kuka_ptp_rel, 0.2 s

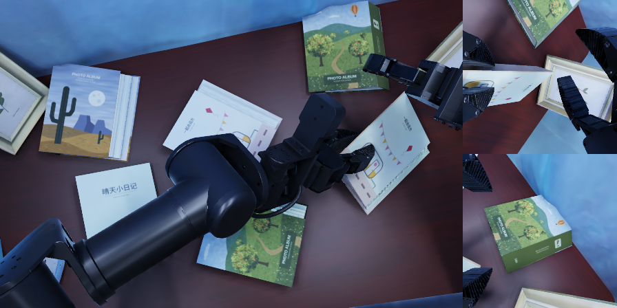R joints 17 -29 -10 -115 -98 46 -50, 381 -285 145, 50 16 -85, -46 -79 -41, 95. L joints -31 17 -77 -89 55 30 7, 281 -212 101, 15 -77 -62, -81 -45 36, 27. Camera 166 45 950, 18 -4 -98, -24 -97 0

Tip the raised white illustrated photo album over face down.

R: PTP_REL {A1 3.44, A2 2.52, A3 -1.59, A4 -3.23, A5 -2.38, A6 -1.81, A7 -2.32}
R: GRIP(94.8)
L: PTP_REL {A1 0.44, A2 1.75, A3 -0.72, A4 -9.42, A5 -1.17, A6 4.42, A7 11.86}
L: GRIP(0.0)
